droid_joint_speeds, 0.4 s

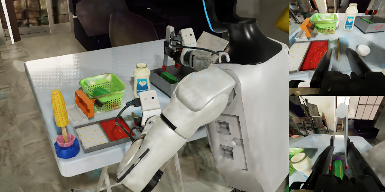R joints -28 -19 -20 -10 16 31 -11, 390 -290 151, 94 -32 -7, -32 -95 1, 42. L joints -33 39 -59 -23 -46 13 39, 275 -7 52, 79 -49 -37, -53 -85 1, 25. Camera -261 594 571, 58 -66 -48, -75 -66 0

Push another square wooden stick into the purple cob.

[0.10, 0.16, 0.06, 0.44, -0.16, -0.69, 0.05, 0.49, 0.09, -0.07, -0.08, 0.28, 0.14, -0.22, -0.15, 0.68]
